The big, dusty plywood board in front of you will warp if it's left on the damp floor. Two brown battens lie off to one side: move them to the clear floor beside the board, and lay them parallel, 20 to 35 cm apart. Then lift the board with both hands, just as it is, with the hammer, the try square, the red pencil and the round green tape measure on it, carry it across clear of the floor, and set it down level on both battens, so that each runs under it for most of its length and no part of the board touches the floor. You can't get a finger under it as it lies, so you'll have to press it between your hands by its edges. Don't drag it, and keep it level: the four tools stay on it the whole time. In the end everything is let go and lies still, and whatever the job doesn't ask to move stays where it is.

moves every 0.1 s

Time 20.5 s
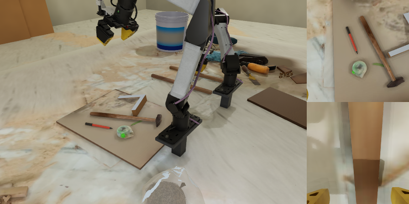C530 R580659623502600491557506582055 L468559457461588525558503582094

R496521512508498502500
R497519504504499501500
R498515499
R497507498501499500460
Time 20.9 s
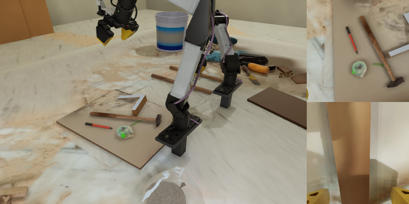C530 R579664625501600495556503583045 L468559457461588525558503582094

R498503499501499501460
R498503498501499500465
R497503497501499501480
R497503497501499501480
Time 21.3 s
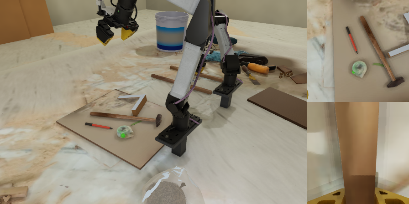C530 R579664625501600496556503583021 L468559457461588525558503582094

R497503497501499501480
R497488497
R496474496
R487458486
R478442475
R464447462
